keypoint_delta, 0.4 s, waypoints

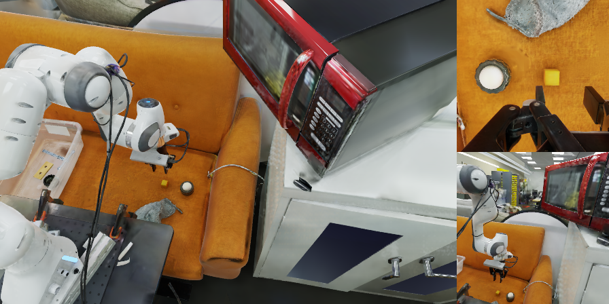R -277 1149 625, -4 98 -19, -98 0 20, 46. Camera 1339, 0 85 52, 100 0 0

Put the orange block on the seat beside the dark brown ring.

R500494497494500499502499496
